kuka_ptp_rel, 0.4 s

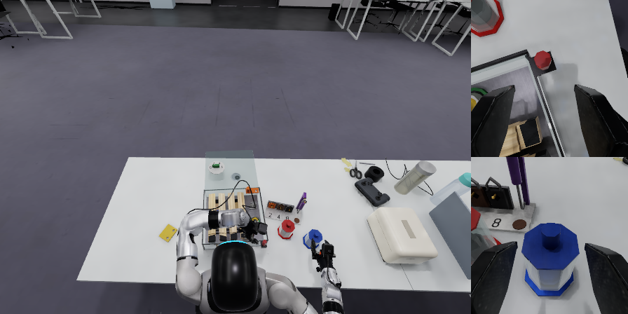R joints 62 -50 -31 -20 65 -2 8, 186 -372 115, 92 -15 -35, -16 -99 0, 49. L joints -90 20 -64 -6 -61 64 -36, 201 -108 142, -15 -50 -85, -96 28 1, 45. Camera -108 13 1027, 65 -3 -76, -3 -100 2

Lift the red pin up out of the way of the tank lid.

R: GRIP(50.3)
L: PTP_REL {A1 -1.36, A2 -1.48, A3 -1.31, A4 1.96, A5 1.13, A6 -1.05, A7 -2.26}
L: GRIP(45.4)
